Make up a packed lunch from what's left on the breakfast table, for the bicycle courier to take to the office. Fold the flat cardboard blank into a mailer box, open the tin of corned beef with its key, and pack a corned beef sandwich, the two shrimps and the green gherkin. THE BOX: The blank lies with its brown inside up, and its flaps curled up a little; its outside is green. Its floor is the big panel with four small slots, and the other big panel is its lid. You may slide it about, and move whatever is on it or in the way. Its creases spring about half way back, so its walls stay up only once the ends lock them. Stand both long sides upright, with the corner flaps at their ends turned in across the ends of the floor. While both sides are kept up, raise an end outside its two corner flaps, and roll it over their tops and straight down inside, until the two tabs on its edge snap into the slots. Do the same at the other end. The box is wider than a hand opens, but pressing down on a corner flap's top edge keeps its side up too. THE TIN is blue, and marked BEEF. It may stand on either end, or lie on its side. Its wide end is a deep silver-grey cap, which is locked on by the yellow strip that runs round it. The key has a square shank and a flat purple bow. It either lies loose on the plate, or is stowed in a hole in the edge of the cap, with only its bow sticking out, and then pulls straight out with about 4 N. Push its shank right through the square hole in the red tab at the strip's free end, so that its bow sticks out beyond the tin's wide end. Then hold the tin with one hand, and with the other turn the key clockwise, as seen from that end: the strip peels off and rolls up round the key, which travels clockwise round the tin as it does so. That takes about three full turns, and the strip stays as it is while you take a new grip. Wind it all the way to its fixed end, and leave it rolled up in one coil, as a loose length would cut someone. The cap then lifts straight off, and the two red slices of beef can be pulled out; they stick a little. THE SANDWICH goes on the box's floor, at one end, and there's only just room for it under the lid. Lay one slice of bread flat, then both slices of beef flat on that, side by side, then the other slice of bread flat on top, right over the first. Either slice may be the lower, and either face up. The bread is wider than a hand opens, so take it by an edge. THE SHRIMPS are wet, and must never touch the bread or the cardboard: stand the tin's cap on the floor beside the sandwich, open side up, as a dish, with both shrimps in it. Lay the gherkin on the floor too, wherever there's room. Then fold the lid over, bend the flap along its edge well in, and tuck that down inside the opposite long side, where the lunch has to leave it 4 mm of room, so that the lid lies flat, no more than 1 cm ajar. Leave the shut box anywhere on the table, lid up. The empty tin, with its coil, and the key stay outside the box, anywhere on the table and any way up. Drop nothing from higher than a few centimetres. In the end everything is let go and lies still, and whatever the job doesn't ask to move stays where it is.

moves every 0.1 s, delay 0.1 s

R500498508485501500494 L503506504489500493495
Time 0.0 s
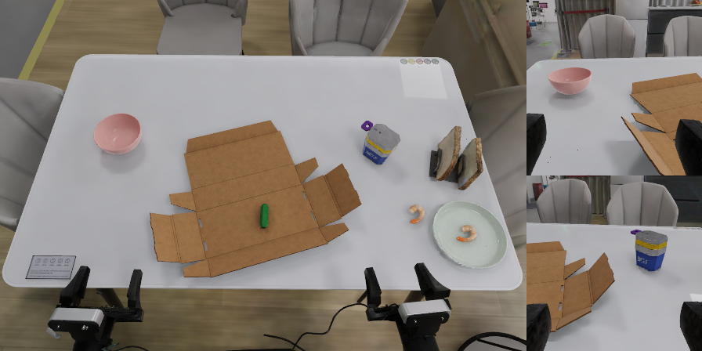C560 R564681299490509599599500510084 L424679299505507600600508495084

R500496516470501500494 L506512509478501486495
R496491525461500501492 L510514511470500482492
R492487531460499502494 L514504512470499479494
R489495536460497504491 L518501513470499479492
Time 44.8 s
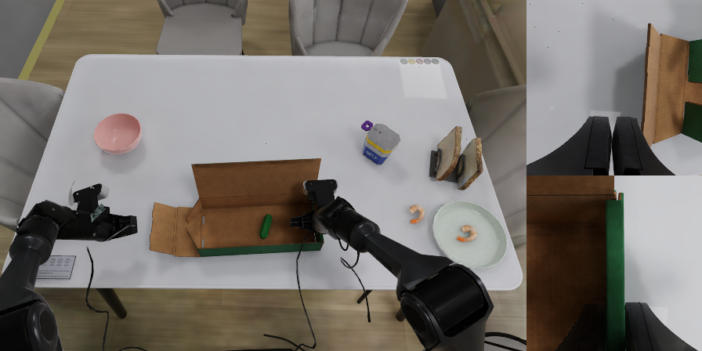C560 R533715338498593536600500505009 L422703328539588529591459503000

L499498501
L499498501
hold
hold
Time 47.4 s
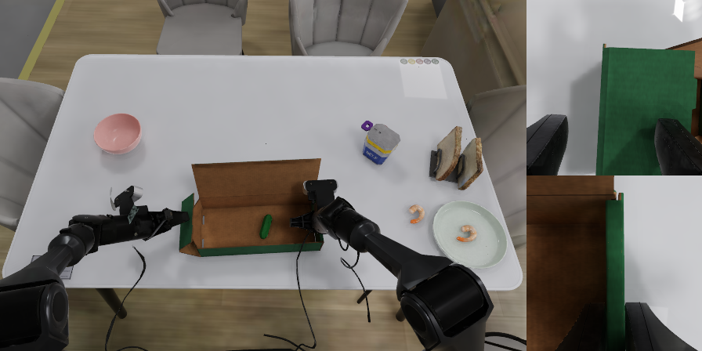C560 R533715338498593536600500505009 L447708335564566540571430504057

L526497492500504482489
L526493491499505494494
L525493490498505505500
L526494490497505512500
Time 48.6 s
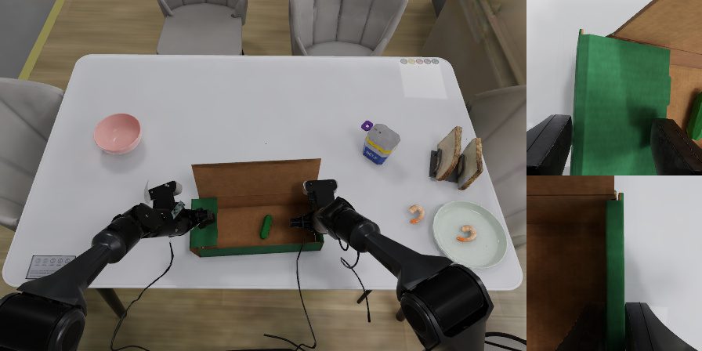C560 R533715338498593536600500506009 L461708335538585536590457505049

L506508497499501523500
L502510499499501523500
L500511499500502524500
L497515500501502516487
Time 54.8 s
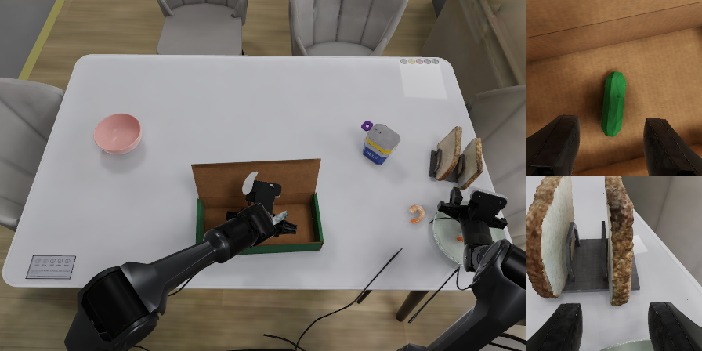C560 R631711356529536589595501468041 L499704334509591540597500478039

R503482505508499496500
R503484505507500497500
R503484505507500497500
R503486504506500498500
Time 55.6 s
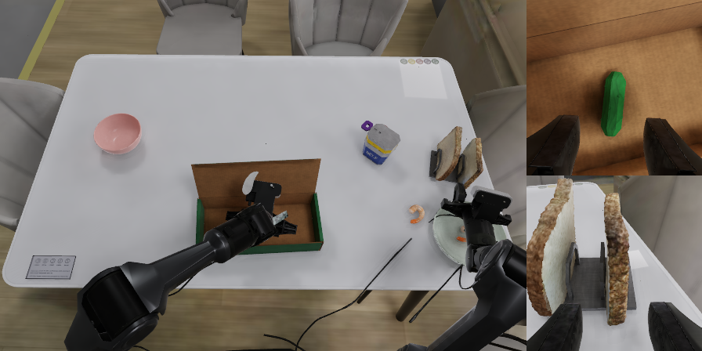C560 R631707357529529591595500470041 L499704334509591540597500478039

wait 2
R504502508 L502514501500499500500
R508504515501499500500 L503526502500498500500
R507506514 L502526502
R504510514 L502528503
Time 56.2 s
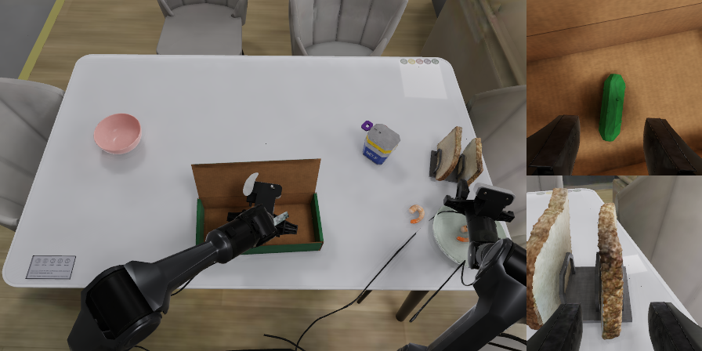C560 R634706360529526592595500470041 L499707334508591540598500479039

R502511515 L502526504499499500500
R500510512 L501520504
R499510511498498501500 L500519504
R499509510 L499517505
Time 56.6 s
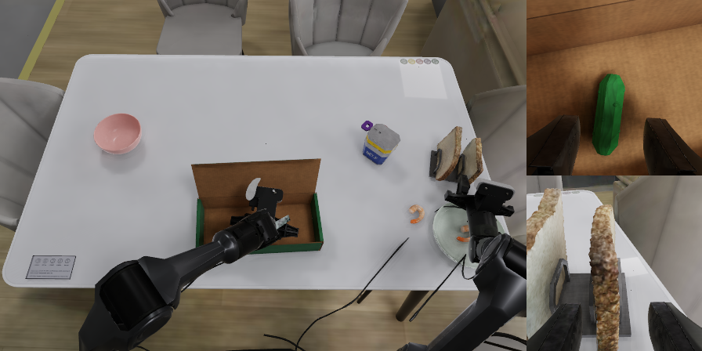C560 R636708364529526592595500470041 L501714335508591540598500480039

R499508511 L498517506
R497507508 L498513505
R497507507 L498511505
R497507507 L497510505
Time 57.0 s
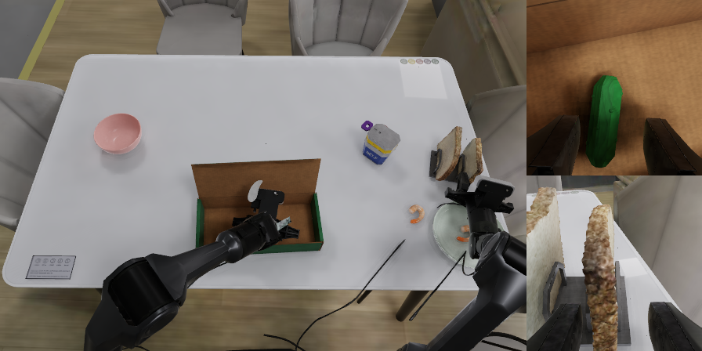C560 R637709366529526592596500470041 L501717336508591540598501479039

R497507508 L498511505
R497507508 L498511506
R497506508 L498510506
R497505505 L498507505
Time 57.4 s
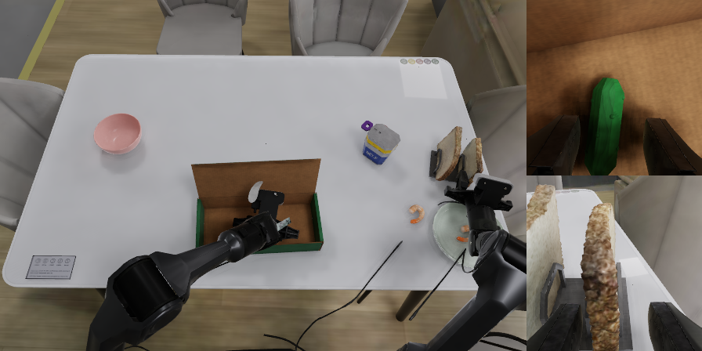C560 R637710368528526592596500471041 L501720337508592539598501479039

R496505503 L498504504
R496504502498500501495 L498502504500499499495
R496504502498500501495 L498502503500499499495
R496504502498500501490 L498502503500499499490
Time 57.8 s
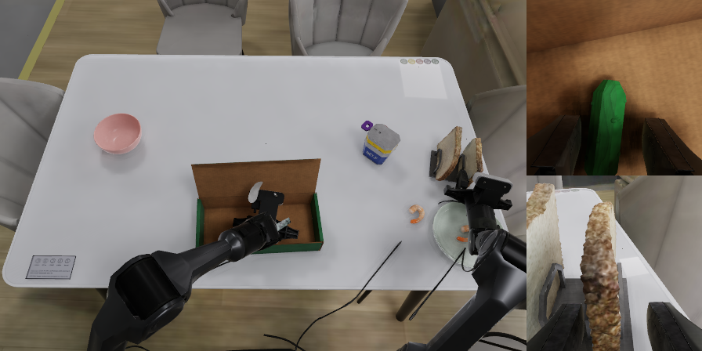C560 R637711369528526592596500471038 L501721337508592539598501479036

R498502502499500501490 L498502503500499499490
R499501501499500501490 L498502502500499499490
R500500500500500500490 L498502501500500500490
R500500500500500500490 L499502500500500500490
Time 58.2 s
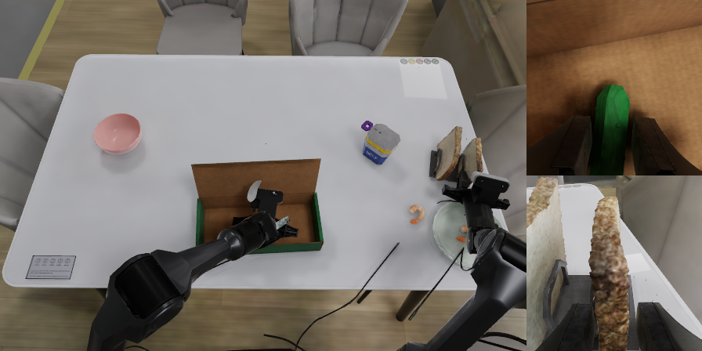C560 R636711369528528592596500471023 L501721338508591540598500480023

R500500500500500500490 L499502499499500501490
R500500500500500500492 L499502499499500501495
R500500500500500500492 L499501499500500501495
R500500500500500500493 L499501499500500501495
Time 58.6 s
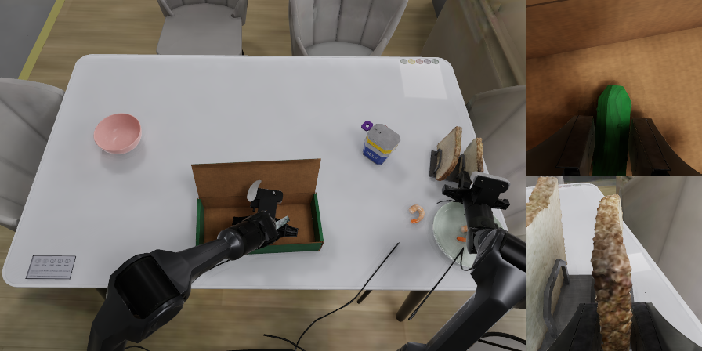C560 R636711369527528592596500471015 L501721338509591540598500480020

R500500500500500500495 L499501499499500500505
R500500500500500500505 L499501499
hold
hold
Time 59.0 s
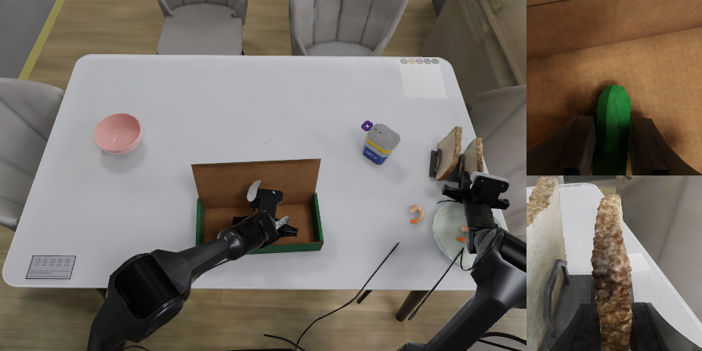C560 R636711369527528592596500471015 L501721338509591540598500480020

hold
hold
hold
hold
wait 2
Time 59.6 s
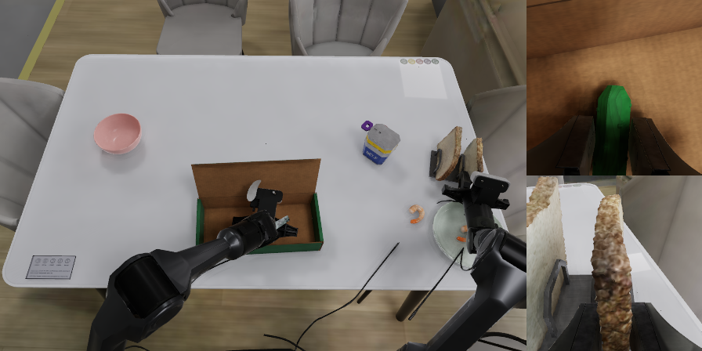C560 R636711369527528592596500471015 L501721338509591540598499480020

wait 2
R500487499 L508494500500497499500
R499473497 L516488500499494497500
R499463495 L530488502499490493500
R498456494 L543489502500488490500
R498458490 L550490502500487488500
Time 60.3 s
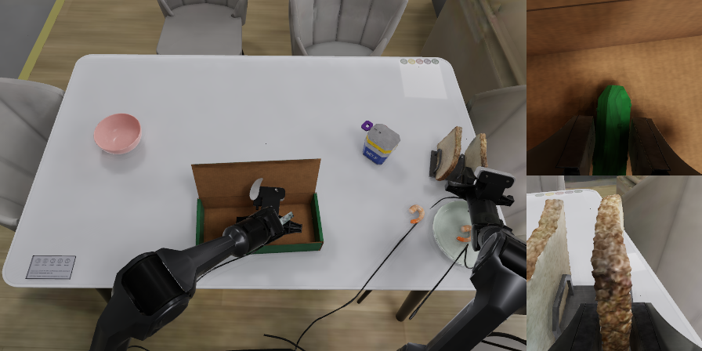C560 R636704369527528592596500471015 L505721339507592538599497488020

R498463486 L549490502500487488500
R499476488 L535489501501490491500
R499480487 L523493501501494494500
R499482486 L515497500502497496500
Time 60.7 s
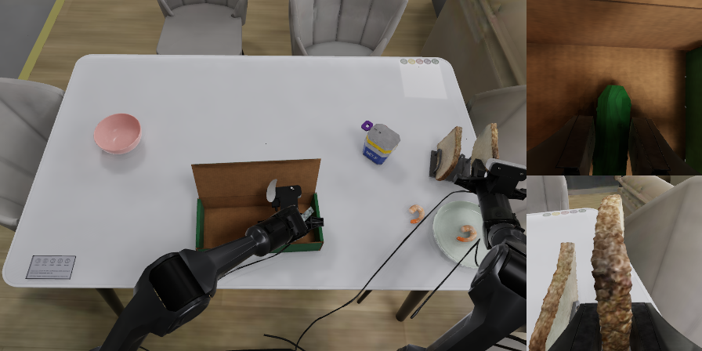C560 R635692367527527592596500472015 L517721339511592538599488501020

R499482485 L513499501502498496500
R501487489 L512499500502499497500
R501490490 L511499500502501498500
R501492490498501501500 L510499499
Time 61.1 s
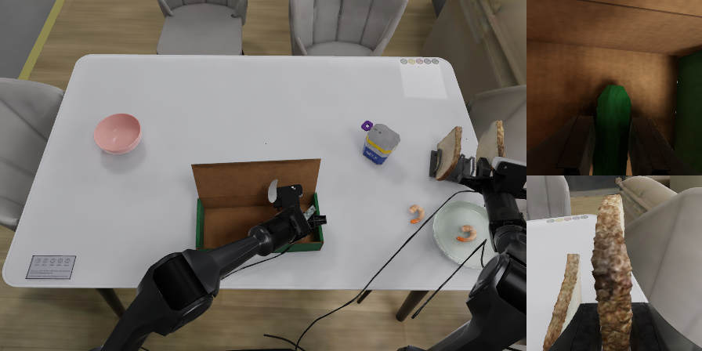C560 R634686364527527593596500472015 L519721340511591539599486505020

R502493490 L509499499
R502494491 L508499499
R502495491 L508499498
R503496491 L507499498
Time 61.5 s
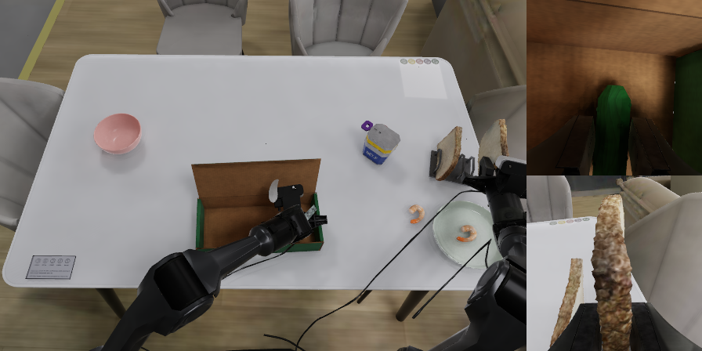C560 R633683362526527593596500473015 L519721340511591539599486504020

R503496491 L507499499
R504498492 L505499499
R504501493 L503499500500500499514
R505503494498502501500 L501500500500499499514
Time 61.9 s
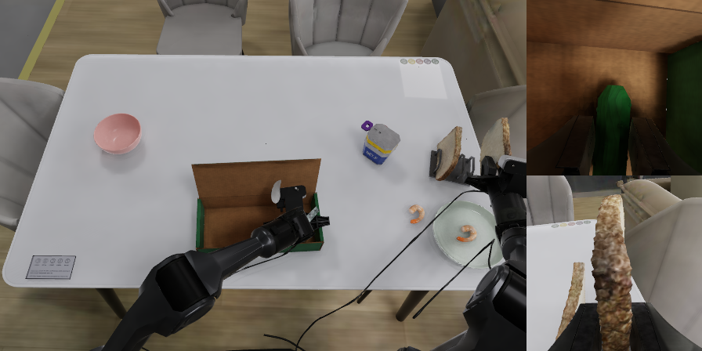C560 R632680361526527593596500473015 L521721340512591540599485503023

R505504495498502501500 L499500500500499500509
R505504495498502501500 L496501500
R505504495499503501500 L496501500
R504503496 L496501500
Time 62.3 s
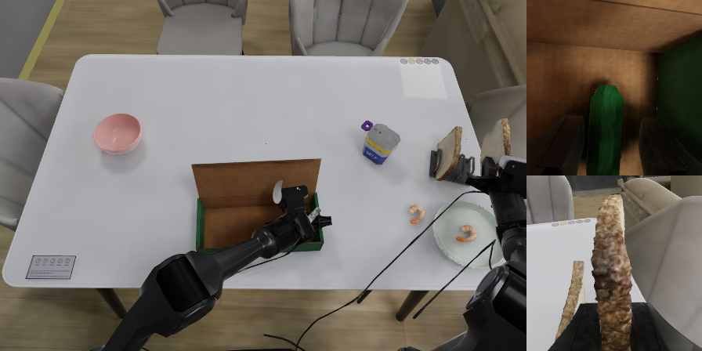C560 R633680361526528592596500473015 L522721340514590541599483503033

R503502498 L496501500
R503500499 L496501500
L496501500
L497501500
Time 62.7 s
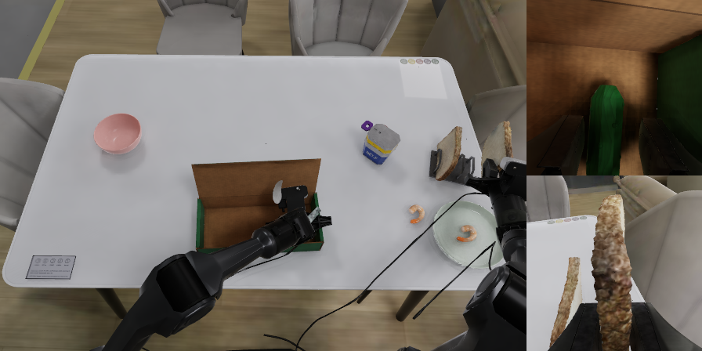C560 R633681360527529592596501471015 L522721340514590541599483503033

L497501500
L498501500
L498501500
L498501500
